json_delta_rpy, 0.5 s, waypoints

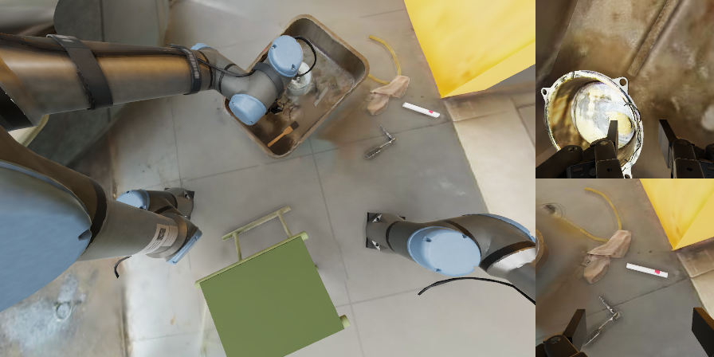R 369 -492 422, 49 0 -87, -2 -100 -1, 87. L 435 107 56, 15 28 -95, -9 -95 -30, 37. Camera 87 8 641, 11 7 -99, 12 -99 -6

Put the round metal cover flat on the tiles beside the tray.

{"left": {"position": {"x": 0.9, "y": 1.1, "z": -3.0}, "rotation": {"roll": 0.1, "pitch": 0.1, "yaw": 0.1}, "grip": 0.00}}
